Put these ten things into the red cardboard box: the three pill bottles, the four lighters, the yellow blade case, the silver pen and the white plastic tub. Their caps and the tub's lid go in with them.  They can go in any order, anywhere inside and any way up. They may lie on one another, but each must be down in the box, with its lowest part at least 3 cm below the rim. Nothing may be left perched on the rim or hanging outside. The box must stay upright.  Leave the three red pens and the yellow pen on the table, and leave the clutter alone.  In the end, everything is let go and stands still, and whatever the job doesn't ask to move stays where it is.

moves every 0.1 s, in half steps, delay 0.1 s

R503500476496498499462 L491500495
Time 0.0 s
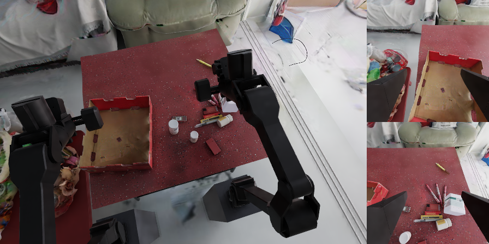C564 R534632355481566573597500526086 L420632321477565572596501529086

R506502450494496498463 L484500489499496502500
R511512412488494497479 L469498478498492501500
R515522386481490494500 L458496473498492501500
R514554381475488493505 L440494462499488504500
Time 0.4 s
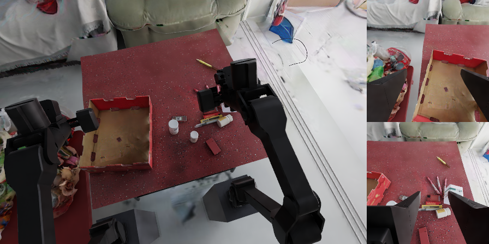C564 R536635339480572567596499529051 L414632317474566570594502534086

R514584387472486490500 L432492455499488504500
R509616413468484487500 L425492451499486504500
R507628433468482487500 L425492451498486506500
R505640454470482487500 L432492455498486506500
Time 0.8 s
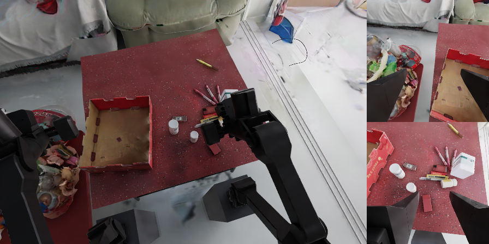C564 R538659319481587545591499541049 L397631307464566566590505544086

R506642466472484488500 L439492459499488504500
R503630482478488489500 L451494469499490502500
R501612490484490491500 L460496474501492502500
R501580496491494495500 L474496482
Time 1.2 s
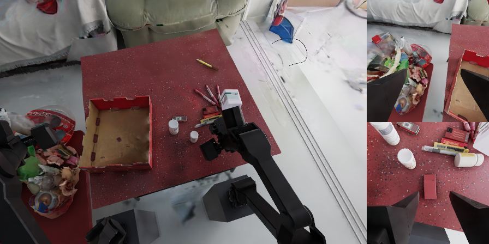C564 R539681316483593532588499548049 L389630301459565564587506549086

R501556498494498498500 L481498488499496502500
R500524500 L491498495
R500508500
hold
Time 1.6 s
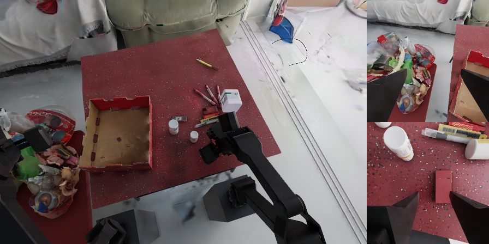C564 R539688316484594529587500549049 L386630300457565563586508551086

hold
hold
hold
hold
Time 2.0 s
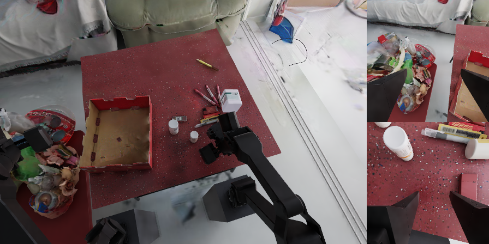C564 R539688316484594529587500549049 L386630300457565563586508551086

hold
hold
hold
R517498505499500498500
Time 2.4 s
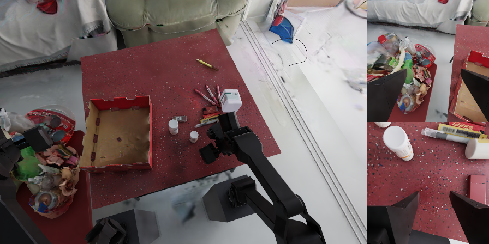C564 R539688316484594529587500549049 L386630300457565563586507551086

R532496511
R560496524501502498500
R579498529500504500500
R581498530499506502500
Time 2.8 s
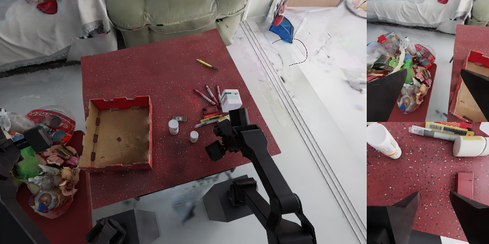C564 R550688319485595529588499548049 L386630300457565563586507551086

R571498527
R550500521
R537498515502502499500
R517498507
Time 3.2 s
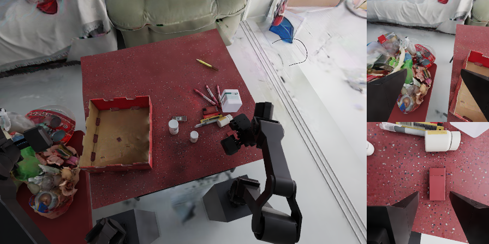C564 R561688323485595529589500546049 L386630300457565563586507551086

R506500502
hold
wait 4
R497514510
R493528517
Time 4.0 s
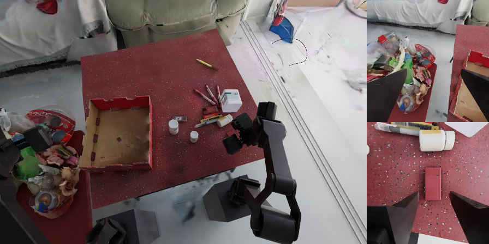C564 R561689324485594529589500546049 L386630300457565563586507551086

R492540519
R494544515
R495534509
R496522507
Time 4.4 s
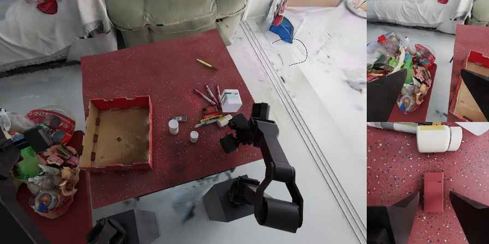C564 R560696327485594530589499546049 L386630300457565563586507551086

R499512504500500500470
R502506501500500500470
R500502500500500500483
R500502500500500500490
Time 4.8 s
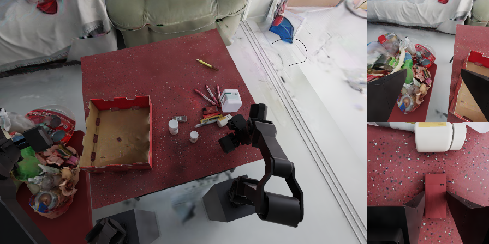C564 R560698328485594530589499546030 L386630300457565563586507551086

R501502498500500500490
R501502498500500500490
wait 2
R499482498
R499464498
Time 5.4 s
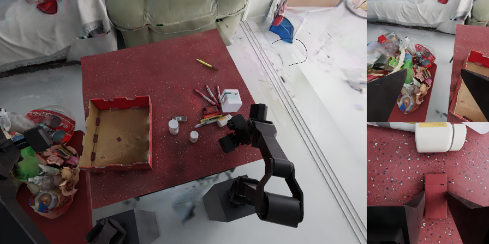C564 R560696328485594530589499546030 L386630300457565563586507551086

R483432501499496502490
R466410503499492502490
R432408505497484503490
R407420506496480505490
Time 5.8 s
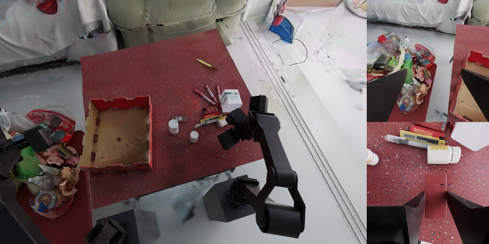C564 R553682328482595527586501552030 L386630300457565563586507551086

R385434510496476507490
R374446511496474507490
R365460513496470505490
R363466512497470503490
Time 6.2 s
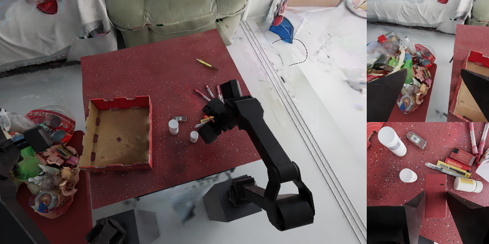C564 R524670331473594519572507569030 L386630300457565563586507551086

R362474510498468499490
R361476512502468501490
R359482511502468501490
R361486513504468501490
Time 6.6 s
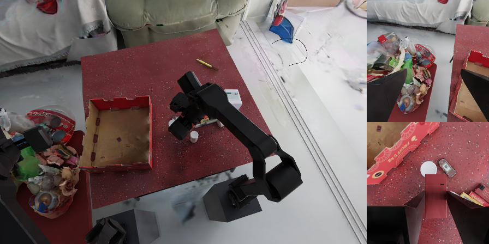C564 R499667333470594513557507582030 L386630300457565563586507551086

R359488513504468499490
R361490513505468497490
R361492513506470500490
R361494512506472500490
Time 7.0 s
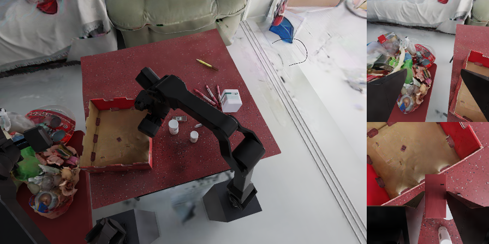C564 R467666336468594509536504593030 L386630300457565563586507551086

R370516510506476500490
R380536511504478499490
R412568508504482499490
R443586508504486499490
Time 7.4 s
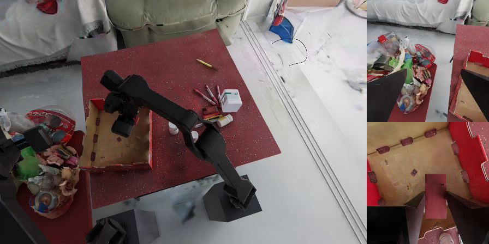C564 R447676337468594507522501598030 L386630300457565563586507551086

R470588504502492499490
R482580503
R491566502
R495556503
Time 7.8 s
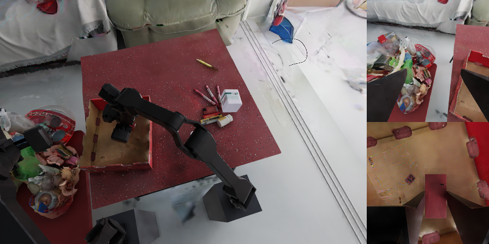C564 R444690338468595507520500598030 L386630300457565563586507551086

R499540502499500502521
R498526499499500502521
R498514499500500500515
hold
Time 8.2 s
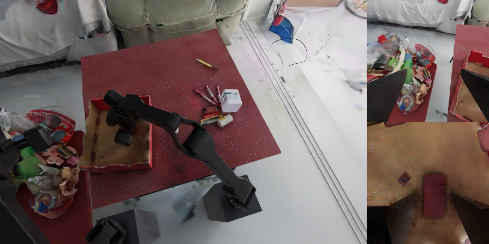C564 R444696338468594507520500598050 L386630300457565563586507551086

hold
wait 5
R502474501
R504450501
R518410501500498500491
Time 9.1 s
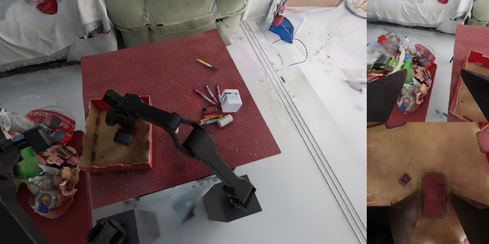C564 R444690338468595507520500598046 L386630300457565563586507551086

R533384508500498500491
R568388516499494498500
R594408521497490497500
R621446529495488496500
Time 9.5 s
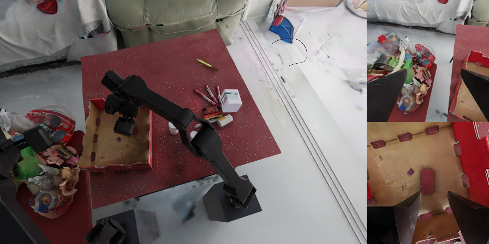C564 R459669342469595504516501599040 L386630300457565563586507551086

R633468530495486496500
R639494530494486498500
R639508532494486500500
R631536530493486502500
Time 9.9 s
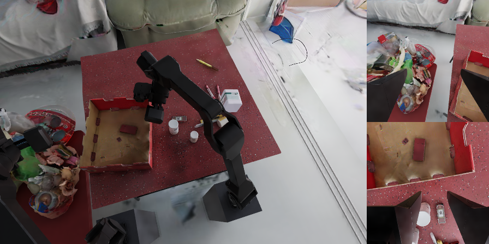C564 R487668349470595497506506600040 L386630300457565563586507551086

R625554530497486503500
R590574520497490503500
R556584514497492503500
R524570505497494503500
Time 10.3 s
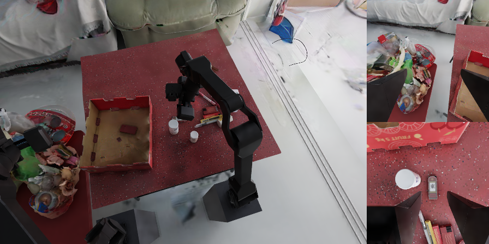C564 R502680352468595493500508600040 L386630300457565563586507551086

R510552503
R502524501
R500510500
hold
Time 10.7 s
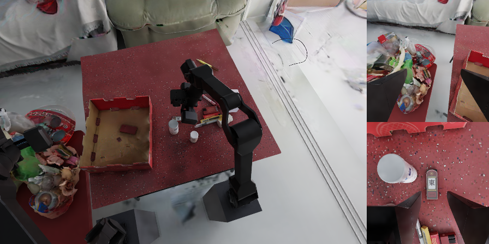C564 R504687353467594491498508600040 L386630300457565563586507551086

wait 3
R495508496
R493520496
R489532495498498501500
R485540494
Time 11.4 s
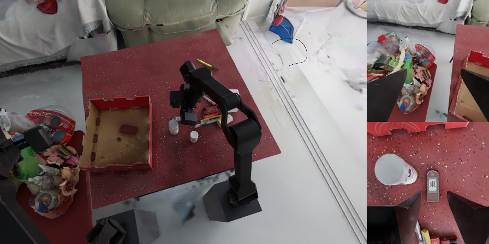C564 R502690352467594491497508600040 L386630300457565563586507551086

R488536497
R488532497
R492520498
R495514496
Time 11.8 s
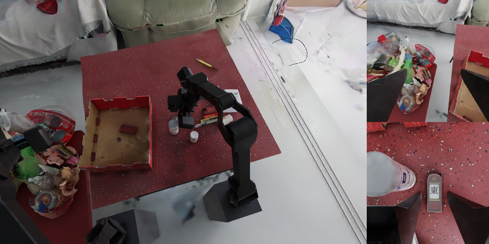C564 R500697351467594490497509600040 L386630300457565563586507551086

R498508499498500499469
R498506499500500500469
R500502500500500500483
R501502498500500500491
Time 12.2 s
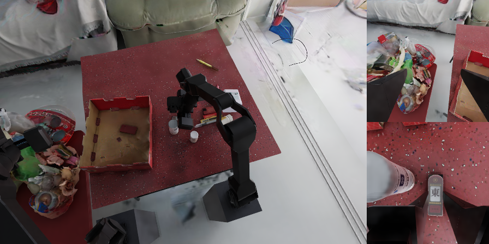C564 R500697351467594490497509600019 L386630300457565563586507551086

R502502501500500500491
R501502498498500499491
hold
hold
hold
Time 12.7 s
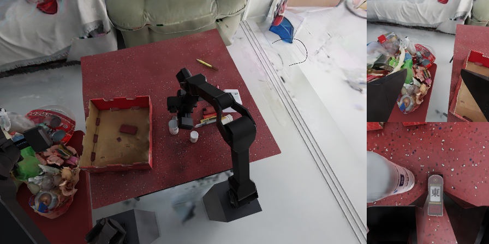C564 R500697351467594490497510599019 L386630300457565563586507551086

hold
R502482499
R502462501
R495426503504506499490
R487398500507512498490
R460384495505522497490
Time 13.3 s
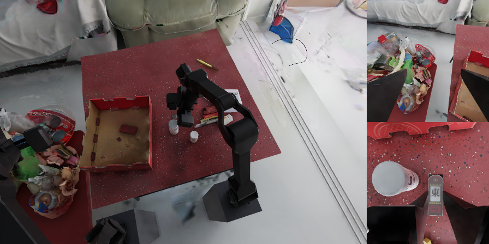C564 R499685351468594492501508600019 L386630300457565563586507551086

R439384488503528497490
R406416479502534499490
R386446477504536501490
R370478474503538505490
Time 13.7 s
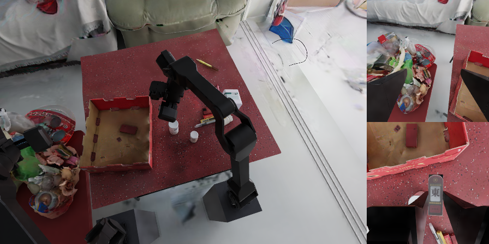C564 R481668347469595501522506597019 L386630300457565563586507551086

R364492475502540507490
R365504477504540509490
R366512475503538511490
R369522476503534518490
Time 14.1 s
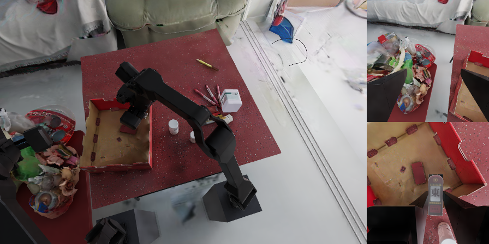C564 R454669342466593513547506588019 L386630300457565563586507551086

R373530478503532520490
R391544481501526517490
R408552486502520515490
R438562492500512508490
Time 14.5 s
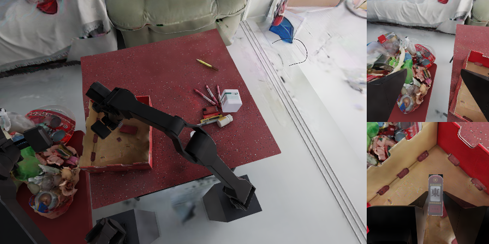C564 R430681337458588521562511578019 L386630300457565563586507551086

R458564494498506501490
R480556498
R489548501499500498490
R496534501498500499518
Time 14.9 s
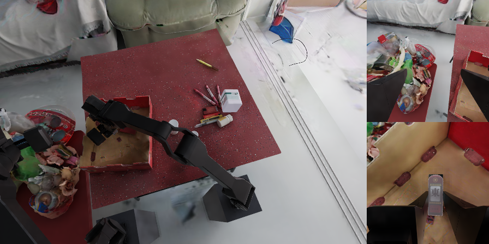C564 R427692336459589520563511577019 L386630300457565563586507551086

R499524502500500500518
R499510502500500500514
hold
R498494501
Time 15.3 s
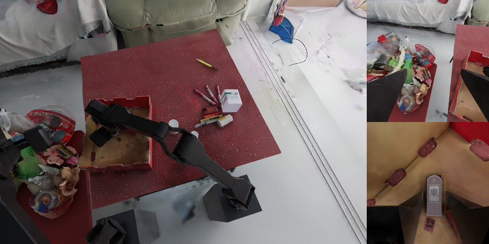C564 R427695336460589520563511577036 L386630300457565563586507551086

R498496499
R499496502
hold
hold
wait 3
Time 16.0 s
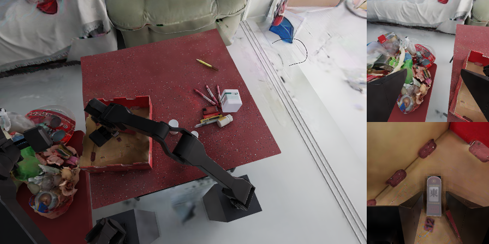C564 R427695337460589520563511577036 L386630300457565563586507551086

hold
R502478501
R502452501
R527424502
R551406503502502501500
R588418505500506500540
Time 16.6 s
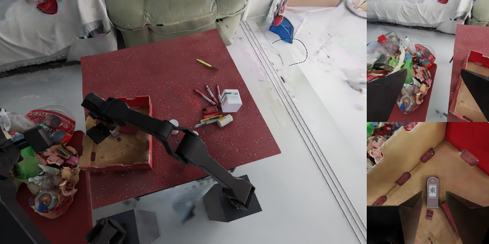C564 R431681337460589521564511576036 L386630300457565563586507551086

R613432504498508499540
R632458505499508498530
R638468507498508499508
R641480508498510499500
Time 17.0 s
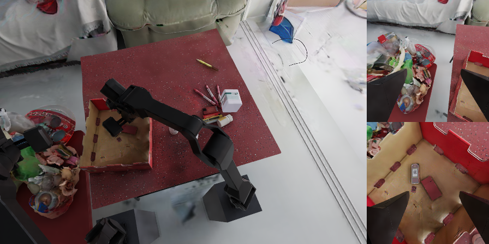C564 R459669338461590522569512572080 L386630300457565563586507551086

R641486508498512499500
R642494506498512499500
R642496506500512500500
R644502507500514500500
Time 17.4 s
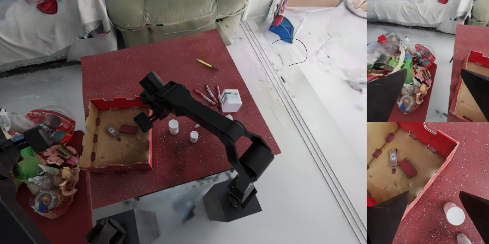C564 R485667339463590524574513566080 L386630300457565563586507551086

R643504509501514498500
R641506508502514499500
R642510506505512497500
R642516506507512496500
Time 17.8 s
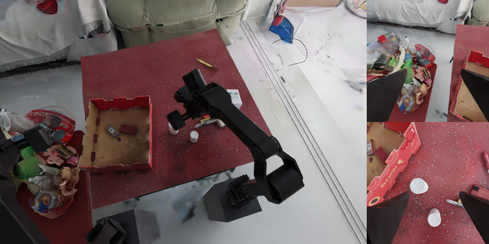C564 R514667341466589529580511559080 L386630300457565563586507551086

R641518508508514494500
R640530507509514492500
R638540507509512490500
R611552505507510492500
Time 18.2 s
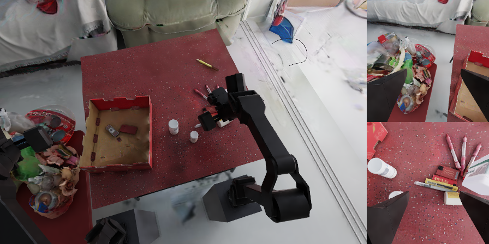C564 R542673342474589537586504551080 L386630300457565563586507551086

R586560506506508493500
R547554503503504497500
R523548500
R504524501
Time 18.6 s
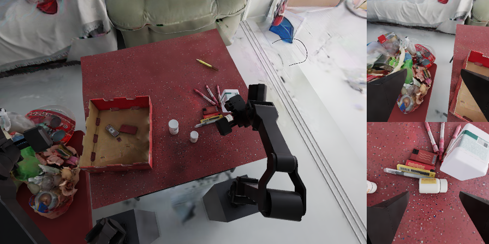C564 R553683343477589540587500549080 L386630300457565563586507551086

R501510498
hold
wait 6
R498512506500502500500
R497522512
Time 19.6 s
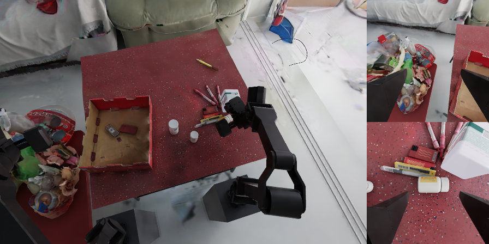C564 R553685343477589540587500549080 L386630300457565563586507551086

R492536519
R489542522
R488540519
R491532516
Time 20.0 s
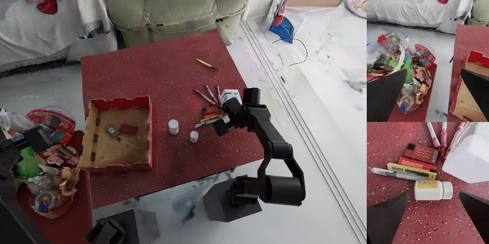C564 R551693347478589540588500548080 L386630300457565563586507551086

R495522511
R496514507
R499508504500502500469
R499504502500502500469
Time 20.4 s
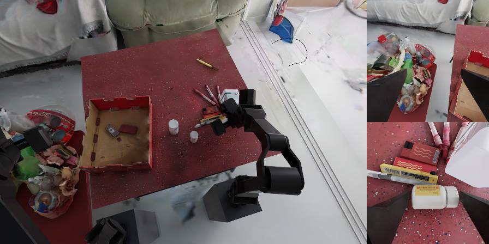C564 R551696348478589540588500548067 L386630300457565563586507551086

R500502500500500500483
R500500500500500500491
R498500499500500500491
R498502499500500500491
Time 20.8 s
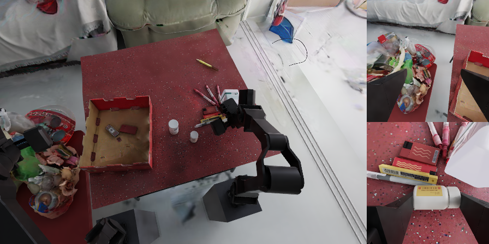C564 R551696348478589541588500548059 L386630300457565563586507551086

hold
hold
hold
R499480498
R499460498
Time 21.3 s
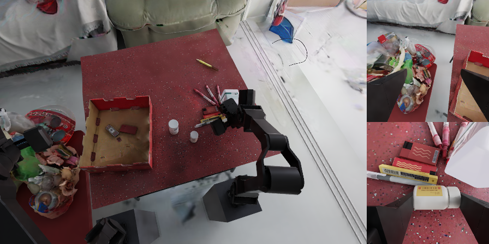C564 R551695348478589541588500548059 L386630300457565563586507551086

R485428502
R470408504
R436406504499502504490
R411414505496502507490
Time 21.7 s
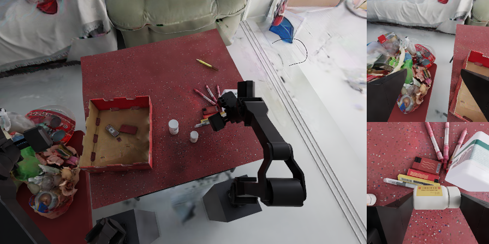C564 R542678348477589540588502547059 L386630300457565563586507551086

R384430506495502509490
R373442507498504508490
R362454508500506508490
R360462509500508508490
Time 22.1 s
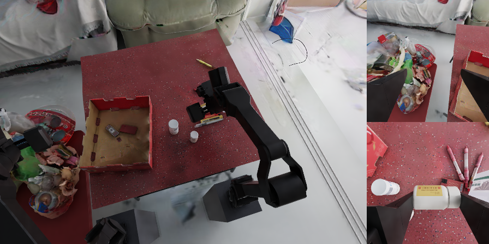C564 R519668350474588539589507545059 L386630300457565563586507551086

R358472508500506506490
R360478509502508507490
R360482509506508508490
R357484510506508508490
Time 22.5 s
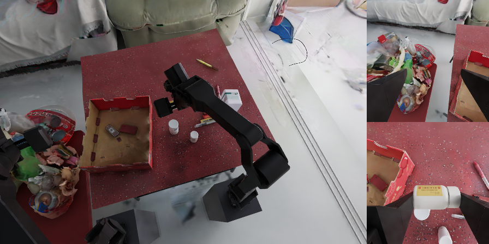C564 R490664351472587541591510541059 L386630300457565563586507551086

R355486510508508509490
R355488510508508509490
R357496510508508509490
R357502510508506509490
